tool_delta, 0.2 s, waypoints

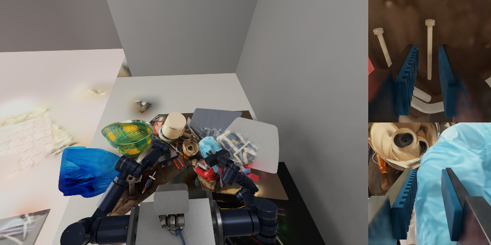R 183 1022 504, -33 70 63, 89 0 46, 19. L -143 1229 518, -5 99 12, -92 0 -39, 15. Camera 1249, 0 79 62, 100 0 0

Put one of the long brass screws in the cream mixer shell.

R499498501500500499499 L501499505500499501498
